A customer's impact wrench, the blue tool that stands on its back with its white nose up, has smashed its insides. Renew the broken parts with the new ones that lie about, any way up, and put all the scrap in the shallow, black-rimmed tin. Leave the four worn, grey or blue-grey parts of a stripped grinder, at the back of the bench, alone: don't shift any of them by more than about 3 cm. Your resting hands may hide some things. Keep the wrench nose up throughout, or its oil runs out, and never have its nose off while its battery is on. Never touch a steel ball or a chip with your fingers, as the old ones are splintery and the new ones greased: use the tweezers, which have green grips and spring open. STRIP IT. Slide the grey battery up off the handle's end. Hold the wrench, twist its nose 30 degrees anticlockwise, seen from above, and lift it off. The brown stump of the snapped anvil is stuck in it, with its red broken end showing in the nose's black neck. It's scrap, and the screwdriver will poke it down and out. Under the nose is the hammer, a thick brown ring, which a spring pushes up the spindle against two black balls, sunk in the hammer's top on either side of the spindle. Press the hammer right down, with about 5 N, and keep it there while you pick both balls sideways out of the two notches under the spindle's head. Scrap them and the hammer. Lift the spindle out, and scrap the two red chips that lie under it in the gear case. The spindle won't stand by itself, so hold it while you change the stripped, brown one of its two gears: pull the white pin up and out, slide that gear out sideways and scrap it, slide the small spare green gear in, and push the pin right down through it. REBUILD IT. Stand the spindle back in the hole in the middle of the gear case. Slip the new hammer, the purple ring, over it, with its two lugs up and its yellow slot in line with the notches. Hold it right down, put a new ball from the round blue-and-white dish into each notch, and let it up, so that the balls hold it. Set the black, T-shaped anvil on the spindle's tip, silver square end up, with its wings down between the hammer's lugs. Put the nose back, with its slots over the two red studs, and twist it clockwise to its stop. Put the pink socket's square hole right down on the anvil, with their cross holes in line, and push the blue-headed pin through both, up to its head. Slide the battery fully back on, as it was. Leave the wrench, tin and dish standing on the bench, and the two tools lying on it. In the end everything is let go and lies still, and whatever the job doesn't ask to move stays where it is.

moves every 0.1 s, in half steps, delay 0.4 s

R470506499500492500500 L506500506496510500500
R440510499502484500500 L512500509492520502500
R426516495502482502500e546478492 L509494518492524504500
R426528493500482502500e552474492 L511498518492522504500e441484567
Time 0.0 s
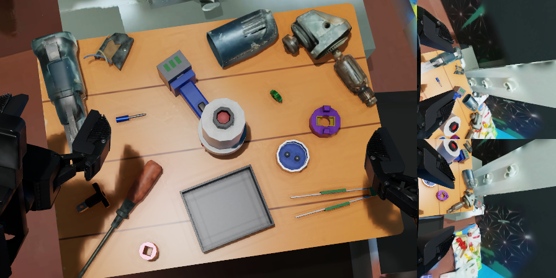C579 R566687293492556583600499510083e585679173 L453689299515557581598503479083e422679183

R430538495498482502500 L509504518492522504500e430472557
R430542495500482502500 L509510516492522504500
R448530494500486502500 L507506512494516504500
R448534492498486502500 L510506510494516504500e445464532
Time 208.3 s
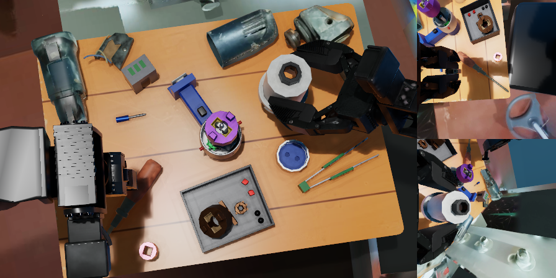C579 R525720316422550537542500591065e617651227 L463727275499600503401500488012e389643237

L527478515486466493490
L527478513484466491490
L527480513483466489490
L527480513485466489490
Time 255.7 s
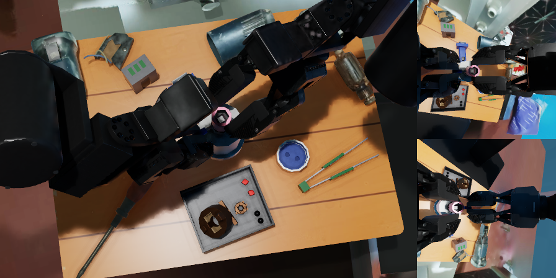C579 R504707296440572464447499585028e596645254 L496712291543586528553501415009e402655244

L504500504
L508500506
L508500506
L504500504
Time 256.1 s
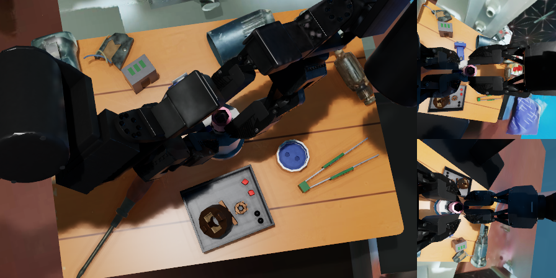C579 R504707296440572464447499585028e596645254 L498712292543586528553501415009e403654246

L504498502e496490506
L504498502e496490504
hold
hold
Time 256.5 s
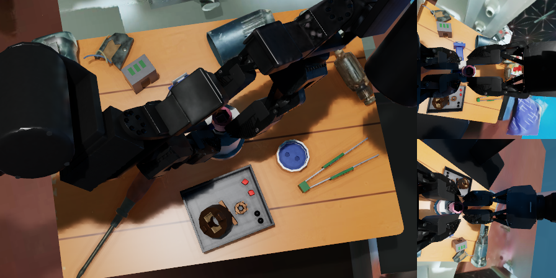C579 R504707296440572464447499585028e596645254 L499712293542586528553501415009e403652247

hold
hold
hold
R498500498500500500517 L502498502500500498520
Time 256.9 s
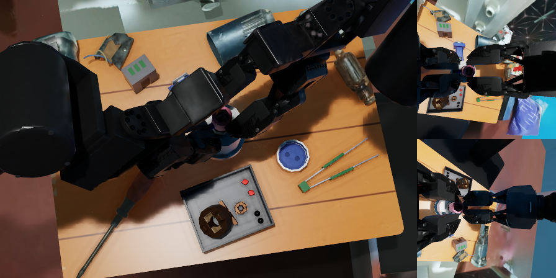C579 R504707296440572464447499585028e596645254 L499712293542586528553502415009e403651248

R498500498500500500517 L502498502500500498520
R498500498500498500514 L500500500500498500517
R498498500500500502506 L498502498500500500508
hold
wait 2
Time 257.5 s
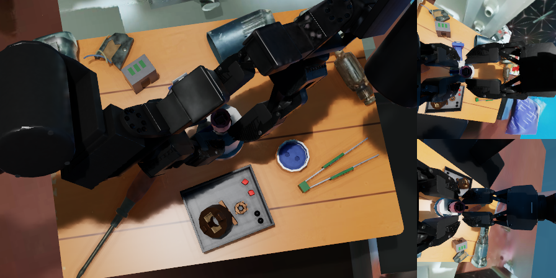C579 R504708296441572464447499585039e596645254 L499711294543586528553501415022e403651248

hold
hold
hold
R508484506 L486486491
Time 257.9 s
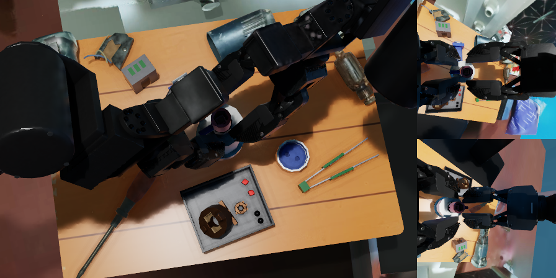C579 R504708296440572464447499585043e596645254 L499711293543586528553501415027e402651248

R519470511 L471472481
R535454516 L460472490500508502500
R543448518 L458478496498518504500
R533460515 L466482507500514504500
R542474504 L475492521502516506500e485460513
R562484493 L477506525500524506500e489456519
R564486497 L475508531500524506500
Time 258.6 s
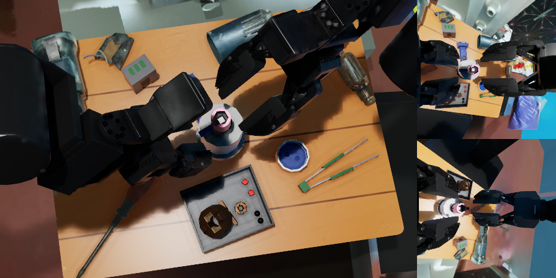C579 R509701297440571463447499585043e599642253 L494708290544586524549499413027e398647246

R554492494 L472512535500528508500
R552496492 L472516539500534510500
R534500497 L468520543500536510508
R510500500 L470522543500536510508
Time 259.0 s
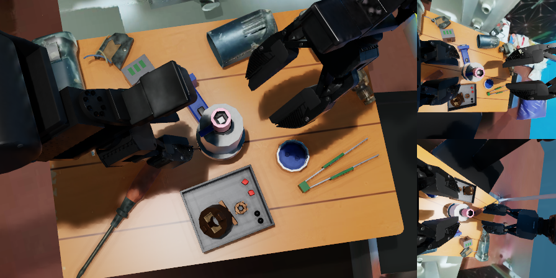C579 R519696298440571464448499585043e605639251 L489707292545588517535500406027e395640248

L470526543503536512516
L474526541502538510513
L474526541502538510516
L472526543502536510510
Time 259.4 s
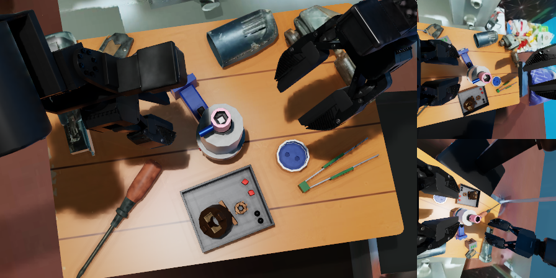C579 R527695297440571464448499585043e610638247 L485710298544590506514500401029e395634251

L476524543502536510513
L476526543502538510509
L476526543504538510510
L476528541504536510507
